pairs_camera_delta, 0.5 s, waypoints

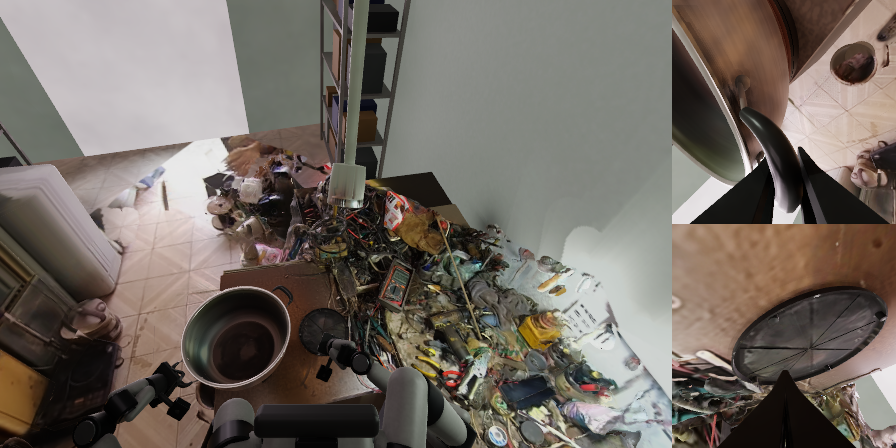R -16 434 1170, -13 24 96, -91 -41 -2, 0. L -462 450 956, 17 20 97, -62 78 -5, 16. Camera 1200, 3 -70 -71

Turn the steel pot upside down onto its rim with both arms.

R: position x=-1 y=-34 z=-5 rotation rx=+2.4 ry=-0.8 rz=-0.1 | L: position x=+0 y=+0 z=+0 rotation rx=+0.3 ry=+0.0 rz=+0.4 grip=-16
